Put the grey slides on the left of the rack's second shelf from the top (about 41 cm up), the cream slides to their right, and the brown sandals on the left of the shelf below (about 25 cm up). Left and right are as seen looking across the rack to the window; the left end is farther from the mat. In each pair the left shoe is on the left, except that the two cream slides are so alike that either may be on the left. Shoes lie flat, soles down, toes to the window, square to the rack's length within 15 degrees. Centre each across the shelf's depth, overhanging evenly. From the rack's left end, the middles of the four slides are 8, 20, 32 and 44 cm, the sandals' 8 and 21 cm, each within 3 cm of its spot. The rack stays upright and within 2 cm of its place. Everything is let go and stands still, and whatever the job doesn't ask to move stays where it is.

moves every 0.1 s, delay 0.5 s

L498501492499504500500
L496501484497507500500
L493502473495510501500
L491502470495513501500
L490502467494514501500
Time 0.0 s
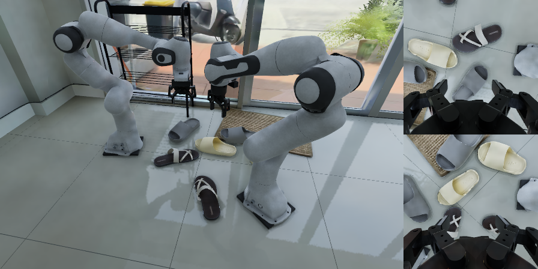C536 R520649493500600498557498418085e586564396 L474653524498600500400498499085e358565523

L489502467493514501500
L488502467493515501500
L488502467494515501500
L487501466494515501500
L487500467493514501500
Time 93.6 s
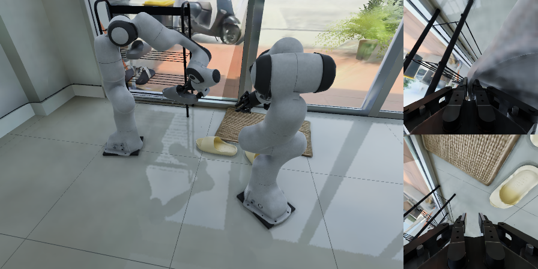C536 R547663527440568543494550413032e561560403 L466653587442549565442531424008e406558522

R489520500498505499500 L484471500500505499492
R489519499498505499500 L484472501500505500492
R489519499497504498500 L483472502500505500492
R490518499497504498500 L482472502500505500492e463510490
R490517500497505499500 L482472502500506500492e463511492
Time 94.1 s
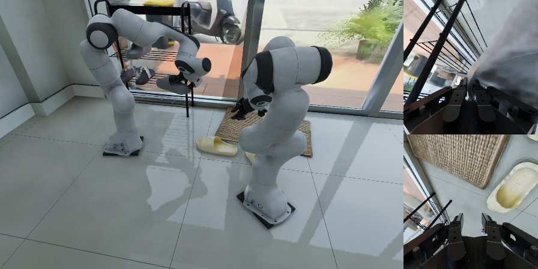C536 R543672527444571543489545411036e562559410 L458639588447550569437531429008e389558513

R490518498497504499500 L483472503500505500492
R491516498498503499500 L482473504501506500492
R492513499498504499500 L482473506501506500492
R492512498498504498500 L482474506500506500492
R492511498498503498500 L481474507500506500492
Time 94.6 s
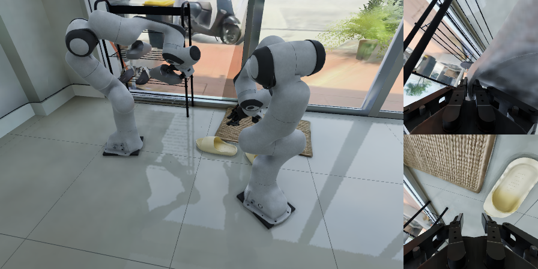C536 R537682526450575543482540410036e561557418 L449623589453549573431531435008e371563504

R492510499498503499500 L481475509501507501492
R494510499498503499500 L481477509501507501492
R495509499498502499500 L479479510500507500492
R494509498498502499500 L477479512500506501492
R495507499 L479483511500506501492
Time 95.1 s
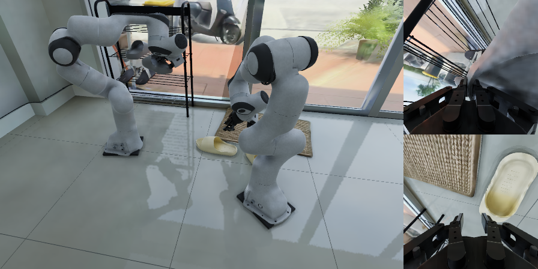C536 R533689524454578543478536410036e560557426 L439608592460548578425532442008e354571499

R494507499498502499500 L479486511500506500492
R494508499498503499500 L477488512500506500492
R494508498498503499500 L471490515499507499492
R494507498498502500500 L471492515499507499492
R496505499 L471494515499507499492
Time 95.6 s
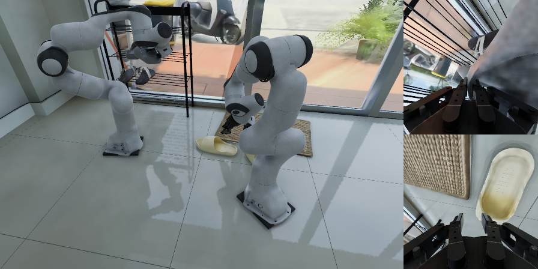C536 R530694523458581541474533409036e559558432 L426596598468546583418531451008e338584496

R496505499499502499500 L472496515499506500492
R497503499 L472498516499507500492
R498501501 L471499517500507500492
L471501517500507500492
L472502517499507501492
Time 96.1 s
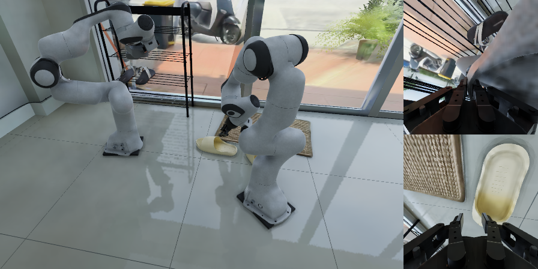C536 R528698522460582540471530409036e559558436 L412591604476547585415531458008e328598495

L474503519499508501492
L474503521500508501492e499521488
L475506524500509502492e502517485
L476508525500509502492
L483511527500510500492
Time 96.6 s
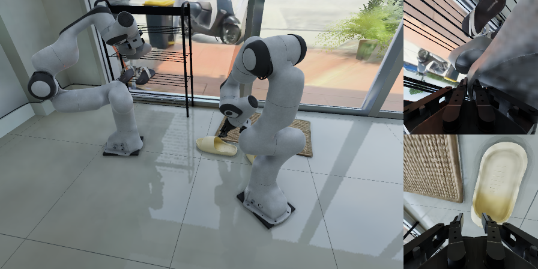C536 R528699522461583540470530409036e558558438 L396591612485548586410530467008e321614494

L489513530500513499492e497510502
L493514532501513498492e500501500
L491512530502511497492
L495512526501509497492
L501511527501509495492e496493511
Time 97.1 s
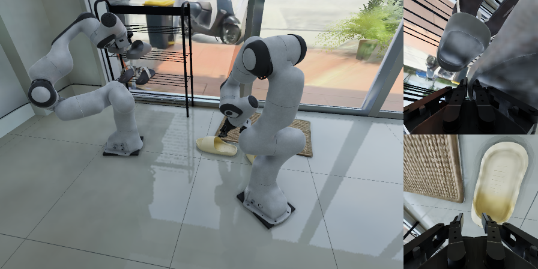C536 R528699522461583540470530409036e558558438 L383594624496549587406527481008e319624490

L502508525501507495492e500483506
L498506521502505497492
L499506515501504497492
L503506516501505496492e500488506
L502506515501504497492e503481504
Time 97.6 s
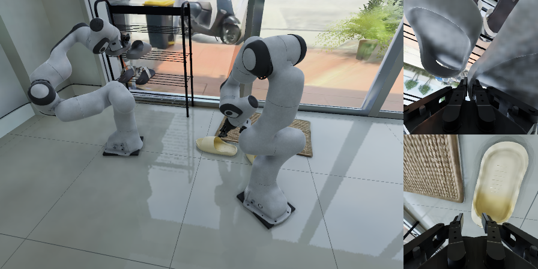C536 R528699522461583540470530409036e558558438 L381601639516547587405532500008e318627493

L500504512501503498492
L500502505
L502502506501503498492e501492503
L503502508e503487503
L501502506
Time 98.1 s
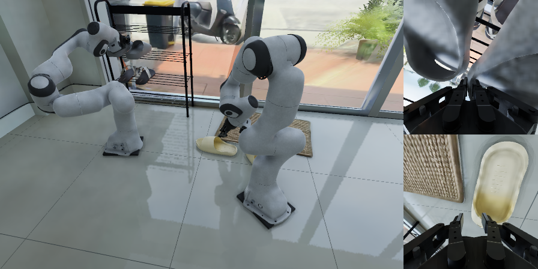C536 R528699522461583540470530409036e558558438 L380605648525544586408537507008e317622497

L501502505500501499492
L502502506501502498492
L502504506e501494503
L502504503e503492500
L501503501500500499516
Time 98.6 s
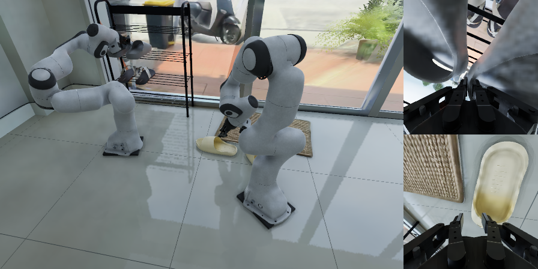C536 R528699522461583540470530409036e558558438 L380606650527544586408538509008e319617497

L501502500499500499516
L502502500499501499516
L502501500500501500507
hold
hold
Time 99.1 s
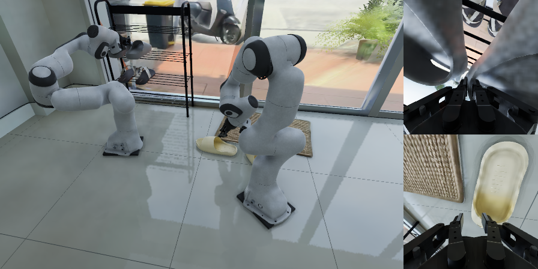C536 R528699522461583540470530409036e558558438 L380607652528542586409539511008e319615498

hold
hold
hold
hold
hold
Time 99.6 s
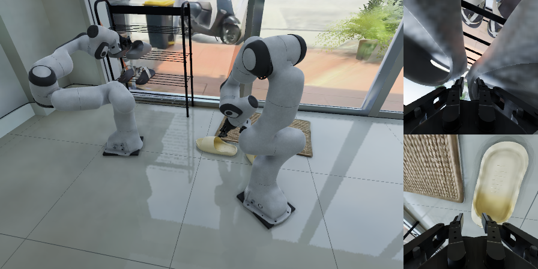C536 R528699522461583540470530409036e558559440 L380607652529542586409540511024e319615497

R498508502
R496516505
R495520508
R496518509500500501500
R495514507
R495513506
R495511506
R495510506
R496509504
R497508504
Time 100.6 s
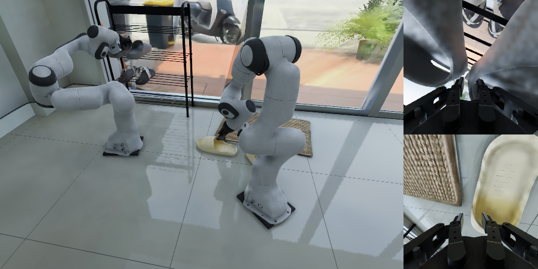C536 R525707525460582540470529409036e559562451 L380607652529542586409540512024e319615497

R498506503
R497505502
R498503501500500499464
R500501501500500499464
R501500500500500499468
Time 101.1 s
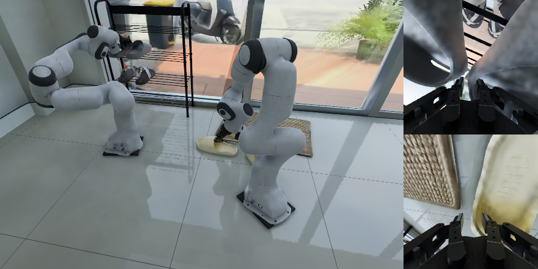C536 R523712527460582540470529409036e559565459 L380607652529542586409540512024e319615497

R501500500500500500478
R501500499500500500488
R500500498500500500491
R500496499500500500492
R500492499500500500493
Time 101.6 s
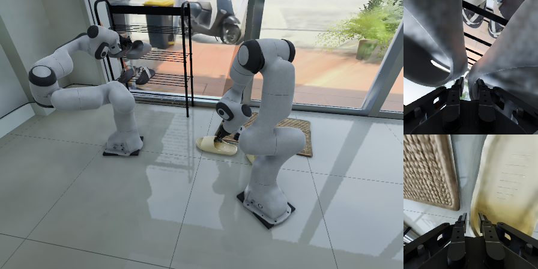C536 R522714528460583540470530409013e559566462 L380607652529542586409540512024e319615497

R500484500
R500478500
R501475500
R501475499
R500486499
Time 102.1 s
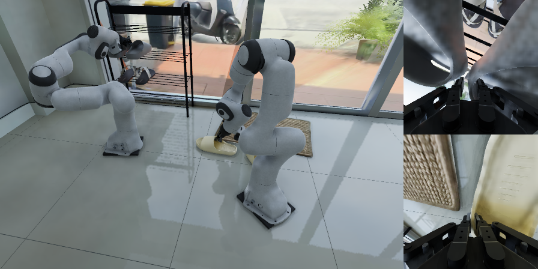C536 R522713528460583540470529409007e559565459 L380607652529542586409540512024e319615497

R500495500
R501502500
R501500502
R500499502
hold
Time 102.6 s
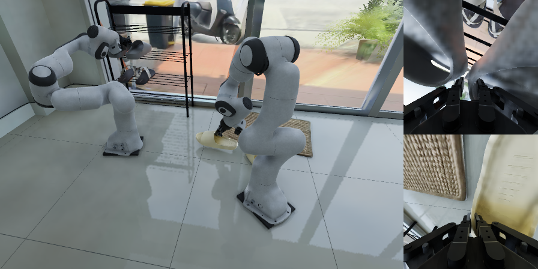C536 R522702528460582540470530409007e558561450 L380607652529542586409540512024e319615497

hold
hold
R493499509499503500493
R486497518498506501493
R481496526497509500493
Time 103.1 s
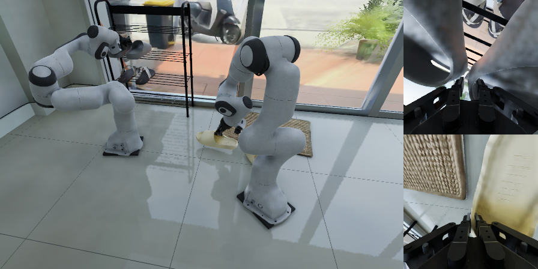C536 R522702528460583540470530409007e558562451 L380607652529542586409540512024e319615497

R481496527496510500493
R481496527497510500493
R480496528498509500493
R481498528498510499493 L497495491e505499488
R481499529498510499493 L494491481e508503478
R480502528498511500493 L490488472
R480503527498511500493 L491489471
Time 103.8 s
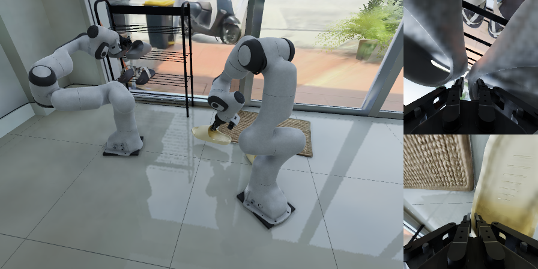C536 R514700541465584542456525414007e556565459 L380607652529542586409540512024e319615496

R481505525499511499493 L497489471497500501500
R482506524500511498493 L502488471496499503500e517497473
R484509520501510498493 L510489470494497505500e523483472
R486511517501510498493 L516492470493495505500
R490512515501509498493 L525497475491495504500
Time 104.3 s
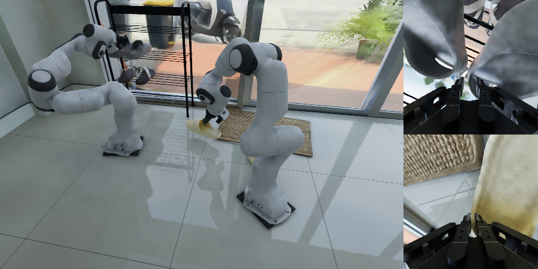C536 R504700555472585545440521423007e548573469 L377603643529542586409540511024e323616488

R491511513501508498493 L528497479492496503500
R492510510502506498493 L530501483492496503500e515478494
R493509509502505498493 L531502483493495503500e518476493
R493508507502505499493 L530505484494495504500
R494507507502505499493 L530505484495495503500
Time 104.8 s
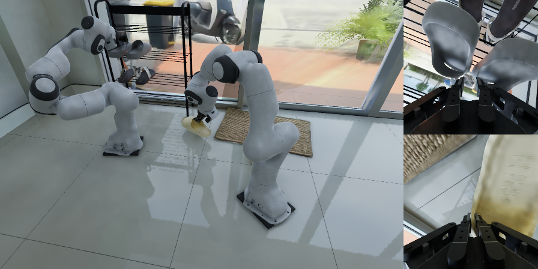C536 R496706566484585550427523436007e532583473 L384598627521553582406533502024e331613476

R497505506502504498493 L531507486495496502500
R495505504502503498493 L531509487495496503500
R496504504502503499493 L531512487496496503500
R497504504502503499493 L530513486496496503500
R498504502 L528516487496496502500
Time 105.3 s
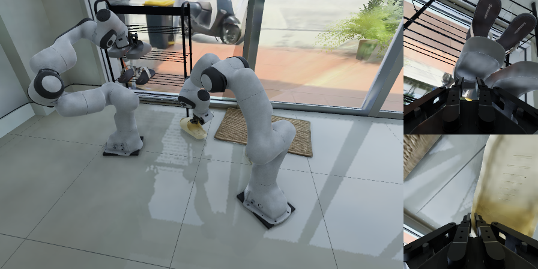C536 R493710570489584553423527443007e522591473 L398600619512562578404528493024e336605474

R499504501 L528517488496495502500
R500502500500500500517 L528519488497495503500
R500501500500500500517 L528520488497496503500e507483509
R500501500500500500516 L527520488497496502500e506483511
R500500500500500500507 L526521489497496502500
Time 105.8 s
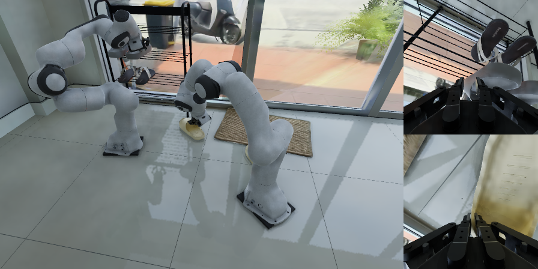C536 R491713572493583556421530447007e517595472 L415607611503568574404522484024e341596476

R501491494 L525522488498496503500
R501482488 L525523489498496503500
R503471481 L523521489498496502500
R503468478 L522520490499496501500
R504479483499500501500 L515514493499497501500
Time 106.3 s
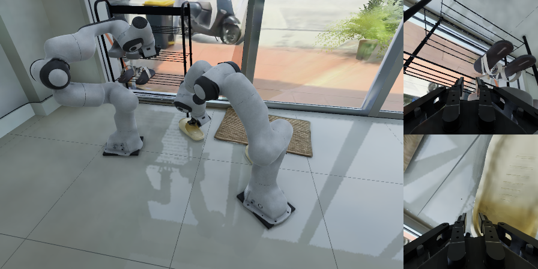C536 R491714572493583556421530447024e517594471 L427616606496571571404517477024e345589479

R509480486498497504500 L514514493499498501500e508488510
R515478486498495506500 L515515493499498501500e509486512
R517472485498495506500 L517516492499497502500
R519475486499494507500 L518518492500496503500
R520481487500492508500 L520520491500496502500
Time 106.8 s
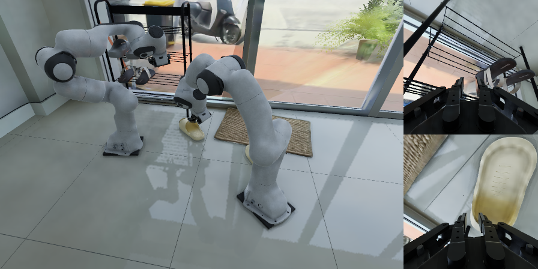C536 R492701563492583555421528446024e524583465 L439627600488572569405512471024e352580483

R520489493501494506500 L515516492
R522487494502495505500 L515516492500497501500
R518488491503494506500 L517518490500496502500
R528485489503495508500e528481472 L523526487501496503500
R535484491504496508500e523482465 L524527488501496502500
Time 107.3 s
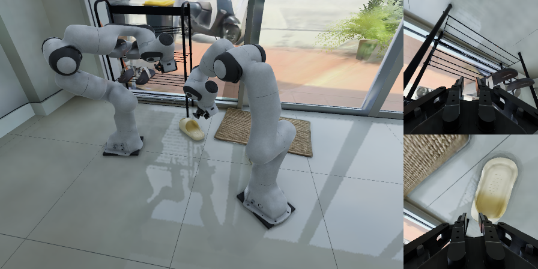C536 R502689557476581553424518438024e541571460 L447636596483572568406509467024e359573488

R526487488503495507500 L521524489501496502500
R527487490503495507500 L521524488501496502500
R532486493503495507500 L522525487502495502500
R531488490503494506500 L521525487502496502500
R529487489503495505500 L521525488503496502500e534489526
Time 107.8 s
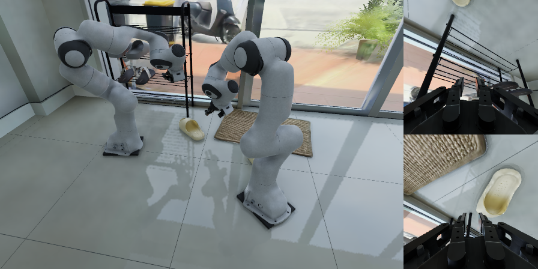C536 R515682554462575555428514432024e556562450 L457647590477570568408507462024e372565494

R529486490503495505500 L520526488503496501500e535491528
R529486489503495504500 L520526487503496502500
R528487488503496504500 L520526486503496501500
R528486487502496503500 L520525487504496501512
R528485487502496503500 L519526487504497500512
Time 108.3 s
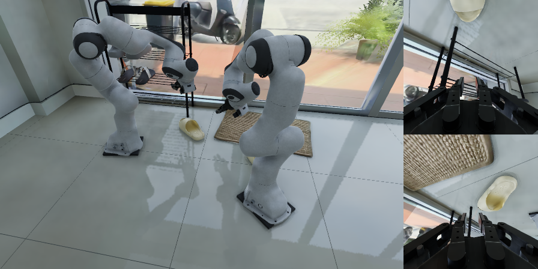C536 R529676550451567556432511427024e563558437 L466659583472567568410506456024e387560503

R528484487502497502500 L519527487504497500509
R526484486502497502500 L519527487504497500500
R525484485501497501500 L519527487504496500500
R525482485 L518528486505497499500
R526482484499498500500 L515524488505498499500
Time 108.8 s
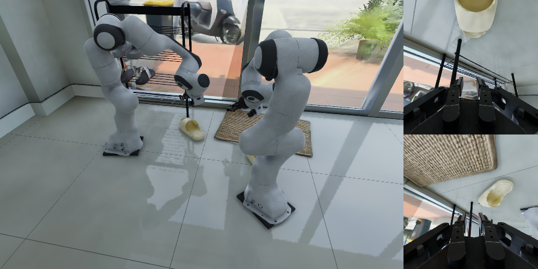C536 R546667544443560556438512423024e568557422 L477674575466562571413509451036e407559519

R524481482498498499500 L513520489505498499500
R522483484 L511516492504498499500
R521483484498499498500 L510516493504498500500
R521483483496498497500 L509517493504499500500
R520483485496499497500 L509514493503499500500
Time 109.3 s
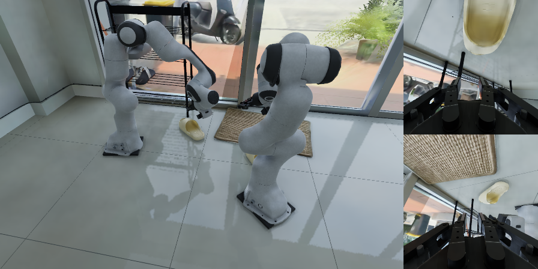C536 R558659537440559555440513421024e569558410 L485686569464557574415514448036e424564532

R518482484496500497500 L508514493503499499500
R517485484496501497500 L507513494504498499500
R513488488497501497500 L505511495503499500500
R510490490497500497500 L505511495503499501500
R508493491496500497500 L505508497503499500500
